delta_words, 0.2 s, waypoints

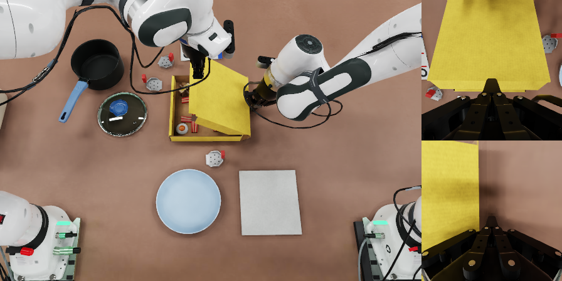R 133 1009 515, -29 96 -1, 96 29 3, 0. L -42 789 509, 1 100 0, 1 0 -100, 0. Camera 1032, -1 93 36, 100 1 0

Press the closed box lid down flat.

R right 1 tipaway 0 close 1 L right 10 down 70 ccw 2 tipleft 1 close 1
